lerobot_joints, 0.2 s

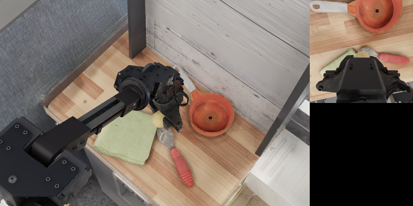R joints 5 9 24 -1 53 18, 304 24 71, 6 -2 -100, -21 -98 1, 30. Camera 41 -188 837, 32 29 -90, 66 -75 0
{"j1.pos": 5.1, "j2.pos": 9.0, "j3.pos": 23.6, "j4.pos": -0.8, "j5.pos": 52.8, "j6.pos": 18.0, "grip.pos": 53}

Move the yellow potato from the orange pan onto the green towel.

{"j1.pos": 9.5, "j2.pos": 5.0, "j3.pos": 28.6, "j4.pos": -0.2, "j5.pos": 52.7, "j6.pos": 21.5, "grip.pos": 32}
